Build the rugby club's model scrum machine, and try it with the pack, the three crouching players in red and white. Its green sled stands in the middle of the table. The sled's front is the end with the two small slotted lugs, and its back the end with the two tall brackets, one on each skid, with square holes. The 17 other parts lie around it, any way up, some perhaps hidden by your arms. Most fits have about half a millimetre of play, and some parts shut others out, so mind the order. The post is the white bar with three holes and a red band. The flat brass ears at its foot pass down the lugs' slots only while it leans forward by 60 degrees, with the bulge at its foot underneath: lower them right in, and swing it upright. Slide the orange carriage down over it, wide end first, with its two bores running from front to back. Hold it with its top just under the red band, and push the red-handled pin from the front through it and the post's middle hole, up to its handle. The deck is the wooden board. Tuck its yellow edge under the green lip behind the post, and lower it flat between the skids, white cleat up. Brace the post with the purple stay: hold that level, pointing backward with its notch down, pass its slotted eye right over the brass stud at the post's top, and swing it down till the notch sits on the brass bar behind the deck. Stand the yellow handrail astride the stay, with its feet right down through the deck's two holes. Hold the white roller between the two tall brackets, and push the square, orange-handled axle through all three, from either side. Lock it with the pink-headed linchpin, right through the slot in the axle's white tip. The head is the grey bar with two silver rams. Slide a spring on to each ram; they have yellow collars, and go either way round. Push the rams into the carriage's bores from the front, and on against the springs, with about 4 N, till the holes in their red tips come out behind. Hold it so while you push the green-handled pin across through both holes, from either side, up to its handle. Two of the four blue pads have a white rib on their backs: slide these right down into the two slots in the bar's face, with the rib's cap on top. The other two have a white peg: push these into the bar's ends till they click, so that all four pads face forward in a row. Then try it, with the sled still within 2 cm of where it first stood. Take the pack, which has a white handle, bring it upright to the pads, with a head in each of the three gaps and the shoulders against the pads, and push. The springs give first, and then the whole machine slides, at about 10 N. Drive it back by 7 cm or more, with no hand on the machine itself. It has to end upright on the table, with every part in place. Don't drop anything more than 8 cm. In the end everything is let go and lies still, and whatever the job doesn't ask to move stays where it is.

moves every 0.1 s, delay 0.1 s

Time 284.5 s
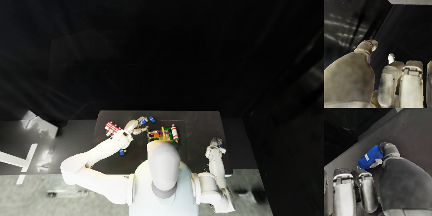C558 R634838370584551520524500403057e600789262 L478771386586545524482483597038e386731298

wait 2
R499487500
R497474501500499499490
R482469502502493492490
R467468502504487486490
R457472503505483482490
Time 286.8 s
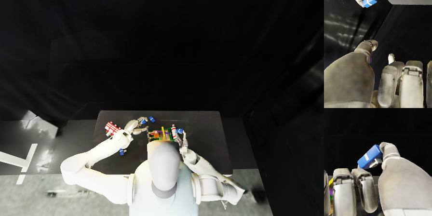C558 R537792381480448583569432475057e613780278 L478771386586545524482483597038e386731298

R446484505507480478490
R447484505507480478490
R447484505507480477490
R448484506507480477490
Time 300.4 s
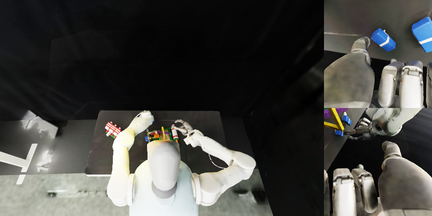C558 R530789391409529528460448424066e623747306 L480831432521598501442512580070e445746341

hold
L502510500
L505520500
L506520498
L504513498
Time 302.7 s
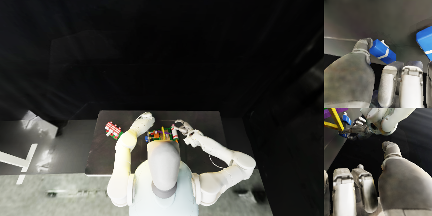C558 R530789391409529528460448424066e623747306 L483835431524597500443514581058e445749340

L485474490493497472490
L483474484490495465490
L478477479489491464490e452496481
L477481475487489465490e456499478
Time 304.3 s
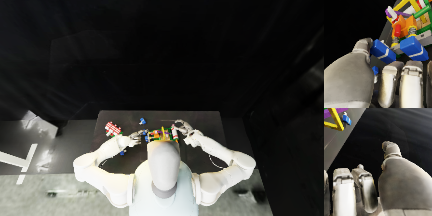C558 R530789391409529528460448424066e623747306 L470817389593499536500600503058e392749305

hold
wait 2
L503503501
L506505502501499501490
L506507501
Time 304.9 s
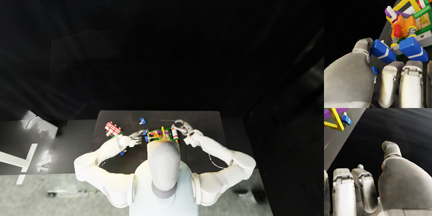C558 R530789391409529528460448424066e623747306 L471817390593499536500600502058e393749305

L504509500
L502509501
L501509500
L500505500
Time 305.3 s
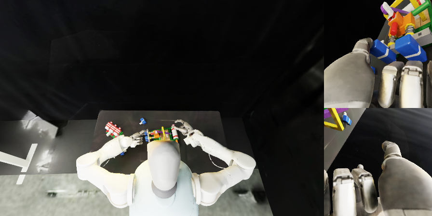C558 R530789391409529528460448424066e623747306 L472821390593499537500600503058e394751307

hold
hold
hold
L500505500
L501510500
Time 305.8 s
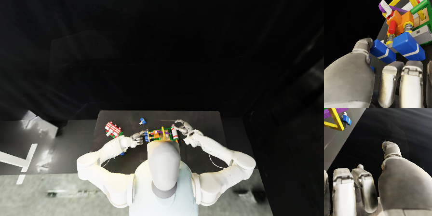C558 R530789391409529528460448424066e623747306 L472822390593499537500600503058e395752307

L501511499
L500509500
L500505500
hold
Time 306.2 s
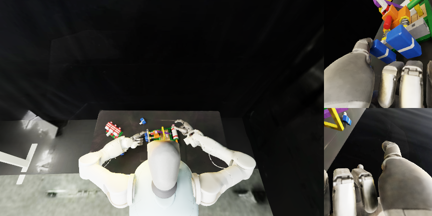C558 R530789391409529528460448424066e623747306 L472826390593499537500600503058e396753308

hold
hold
L500501500501499500490
L500502500
hold
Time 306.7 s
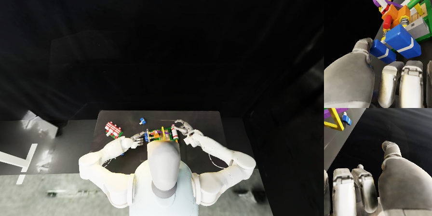C558 R530789391409529528460448424066e623747306 L472826390593499538500600504058e396754308

hold
hold
hold
L500501499500500500515
L500501499500500500515
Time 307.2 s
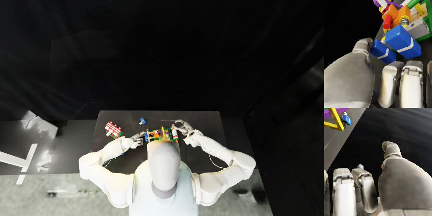C558 R530789391409529528460448424066e623747306 L472826390593499538500600504058e396754308

L500501499500500500512
hold
hold
hold
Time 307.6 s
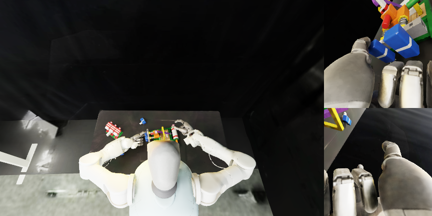C558 R530789391409529528460448424066e623747306 L472826390593499537500600504067e396754308

hold
L492498498
L484497495
L482497494
L484497495
L491498497
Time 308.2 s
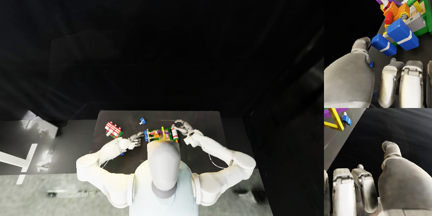C558 R530789391409529528460448424066e623747306 L466825388593499538500600504067e394752305

L498499499
hold
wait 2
L494493499507506501500
L489485498513513501500
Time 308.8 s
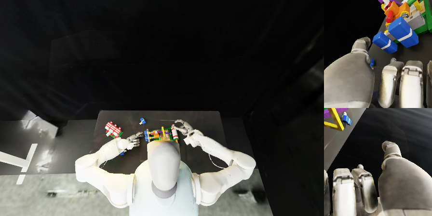C558 R530789391409529528460448424066e623747306 L465824388593498536500600506067e393751304

L479479495522517504500
L471476492529520507500
L466480488530516511500
L465484486531512513500
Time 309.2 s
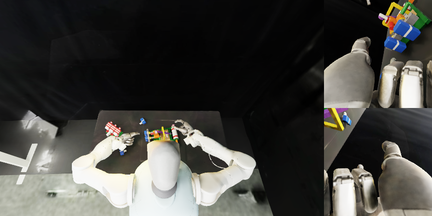C558 R530789391409529528460448424066e623747306 L455816384600499509498591542067e390747301

L467491485528509515500
L469495485524505517500
L475498486519502516500
L480501488515501514500
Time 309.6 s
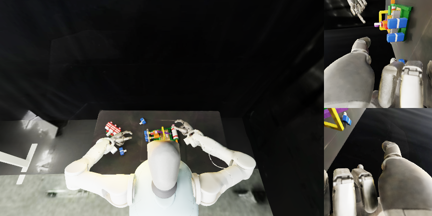C558 R530789391409529528460448424066e623747306 L442813377598521500486565575067e386742292

L482503489512501514500
L482504489511500515500
L484505488511499516500
L485506488510499516500
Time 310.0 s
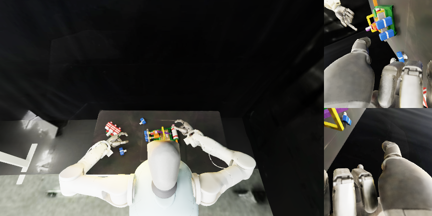C558 R530789391409529528460448424066e623747306 L434814373591542505474545586067e383738285

L484507488508500516500
L485508488507500517500
L486510487505500518500
L487510487504500518500
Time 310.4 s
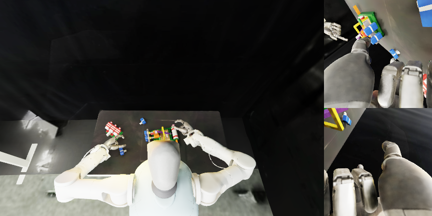C558 R530789391409529528460448424066e623747306 L428818367577563511465526590067e382734278

L488511487504500517500
L489512487504501517500
L490512487502502517500
L491512487501502517500
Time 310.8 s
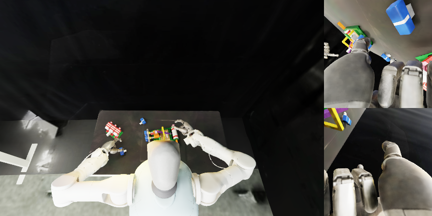C558 R530789391409529528460448424066e623747306 L422824362558580515462511592067e381731274

L492513487501503517500
L493513486500504516500
L495508488500505512500
L496504490500505509500
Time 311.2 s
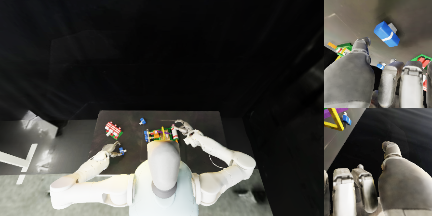C558 R530789391409529528460448424066e623747306 L419829356537592513466500594068e381730271

L498501495500502504500
hold
hold
hold
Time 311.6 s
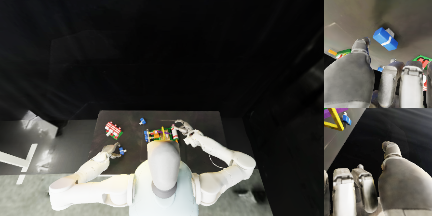C558 R530789391409529528460448424066e623747306 L418830354532594512469499595068e381730271

L502510501
L503520502
L504519501
L503513501
L502510501
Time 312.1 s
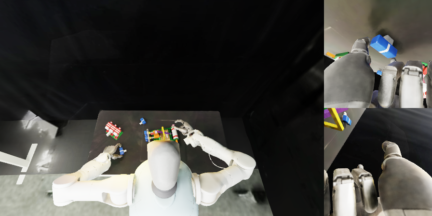C558 R530789391409529528460448424066e623747306 L419836355533594512468499595068e382733275

L501509500
L501505500
hold
hold
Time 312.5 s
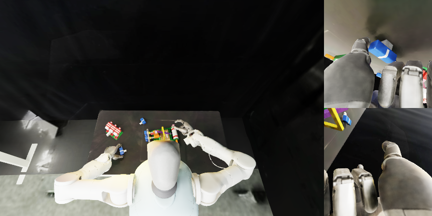C558 R530789391409529528460448424066e623747306 L420839355533594512468499595068e382734277

hold
L500500500500499501460
L500500500500499501460
L500500500500500500460
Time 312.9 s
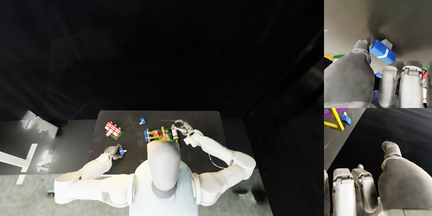C558 R530789391409529528460448424066e623747306 L420839355532594512468498595058e382734277

L500500500500500500460
L500500500500500500460
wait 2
L500487500
L501474500
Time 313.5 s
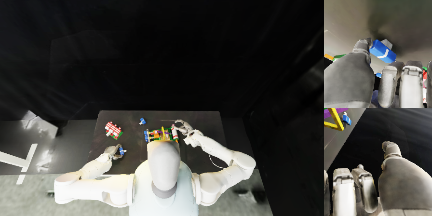C558 R530789391409529528460448424066e623747306 L420838355532594512468499595058e382734276

L512472498497494491490
L525474495494489482490
L535482493492486476490
L539489493489483473490
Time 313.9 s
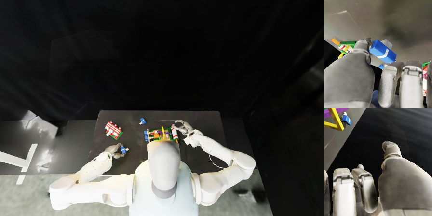C558 R530789391409529528460448424066e623747306 L428827353548587511458512590058e381730271

L541494493487483472490
L541497494487483471490
L541499495485482470490
L540501496484482471490
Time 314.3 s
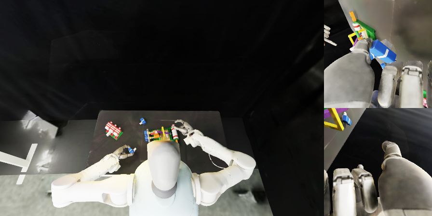C558 R530789391409529528460448424066e623747306 L446824350578561513449550570058e382732274

L540502497484482472490
L540503498483481471490
L537503500483482472490
L534504502483483474490
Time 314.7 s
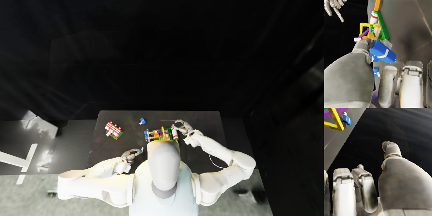C558 R530789391409529528460448424066e623747306 L461824349592531524461582543058e383738282

L531504505484484476490
L529504507486485478490
L522503510489488483490
L516502513491491487490
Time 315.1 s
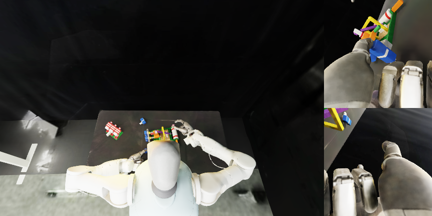C558 R530789391409529528460448424066e623747306 L475826352589504545490599511058e386747290

L508501515495494492490
L503501514498497496490
L501500508
L500499502
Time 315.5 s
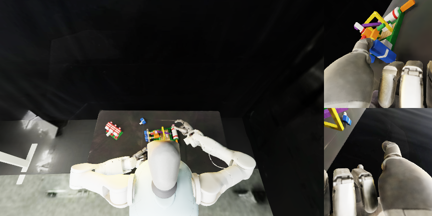C558 R530789391409529528460448424066e623747306 L478826357586498552500600503058e388751294

hold
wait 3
L500501505501500500490
L500501509502499501490
L499500510
